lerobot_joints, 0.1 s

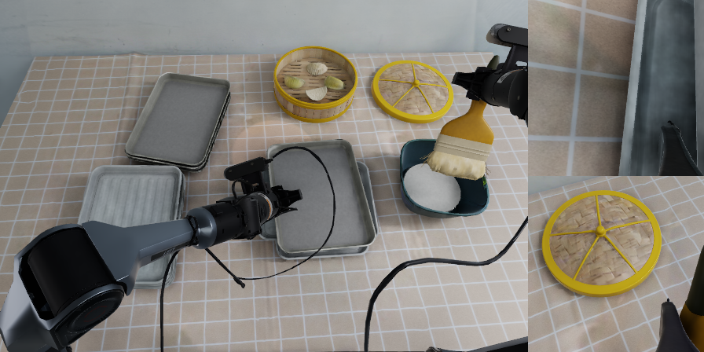R joints -12 95 -84 -8 36 12, 465 -423 243, 69 -25 -68, -33 -94 0, 29. L joints -50 111 -67 44 20 -100, 338 -32 40, 52 -28 -81, 9 -92 38, 24. Camera -3 -2 727, 50 -1 -86, -2 -100 0
{"right_j1.pos": -11.9, "right_j2.pos": 94.9, "right_j3.pos": -83.9, "right_j4.pos": -8.4, "right_j5.pos": 35.7, "right_j6.pos": 11.5, "right_grip.pos": 29, "left_j1.pos": -49.7, "left_j2.pos": 110.8, "left_j3.pos": -66.9, "left_j4.pos": 43.8, "left_j5.pos": 20.2, "left_j6.pos": -99.7, "left_grip.pos": 24}

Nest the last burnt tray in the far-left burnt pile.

{"right_j1.pos": -11.9, "right_j2.pos": 94.9, "right_j3.pos": -83.9, "right_j4.pos": -8.4, "right_j5.pos": 35.7, "right_j6.pos": 11.5, "right_grip.pos": 0, "left_j1.pos": -49.4, "left_j2.pos": 111.2, "left_j3.pos": -67.6, "left_j4.pos": 43.9, "left_j5.pos": 19.5, "left_j6.pos": -99.0, "left_grip.pos": 15}
